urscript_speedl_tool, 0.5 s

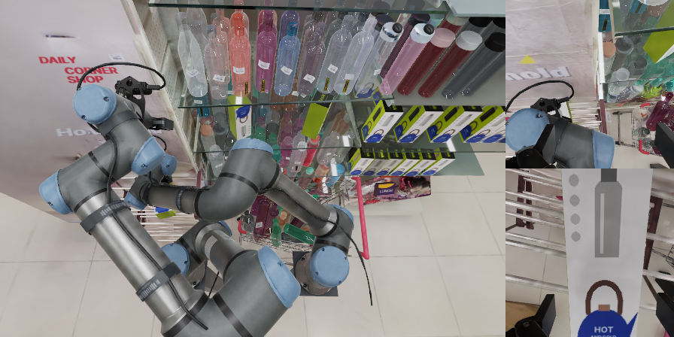R -418 1104 467, 2 100 -9, 97 1 25, 87. L -299 659 486, 1 88 48, 100 1 -4, 88. Camera 1081, 1 89 46, 100 -1 0

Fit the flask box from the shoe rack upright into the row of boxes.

speedl(in_tool([0.004, 0.003, 0.042, 0.00, 0.00, 0.00]), a=5) # right
rq_move(1) # right
speedl(in_tool([0.000, 0.000, 0.000, 0.00, 0.00, 0.00]), a=5) # left
rq_move(0) # left
